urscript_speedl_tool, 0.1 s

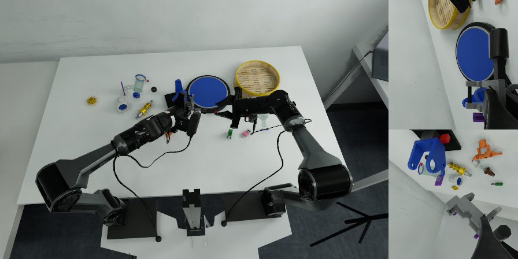R 80 687 439, -77 57 28, -14 27 -95, 31. L -31 675 440, 43 58 69, -26 81 -52, 6. Camera 924, -1 89 46, 100 1 0

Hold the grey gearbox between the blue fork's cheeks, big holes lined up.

speedl(in_tool([-0.033, 0.011, -0.006, -0.03, -0.14, 0.11]), a=5) # right
rq_move(173) # right
speedl(in_tool([0.000, 0.000, 0.000, 0.00, 0.00, 0.00]), a=5) # left
rq_move(255) # left
